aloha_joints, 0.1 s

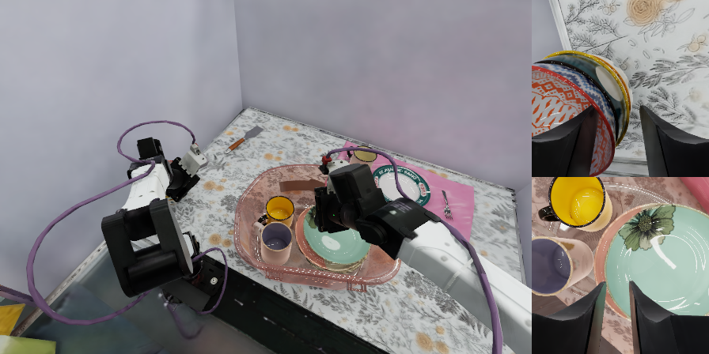R joints 57 87 73 -35 6 15, 225 24 184, 47 50 -73, 66 -74 -8, 21. L joints 50 59 35 -36 20 62, 177 472 83, 57 15 -81, -20 -92 -32, 42. Camera -123 4 726, 57 29 -77, 46 -89 1
[0.867, 1.022, 0.603, -0.622, 0.348, 1.090, 0.46, 0.989, 1.513, 1.281, -0.605, 0.105, 0.265, 0.24]

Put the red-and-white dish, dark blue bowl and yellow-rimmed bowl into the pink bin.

[0.867, 1.022, 0.603, -0.621, 0.348, 1.090, 0.47, 0.914, 1.431, 1.211, -0.710, 0.157, 0.300, 0.24]
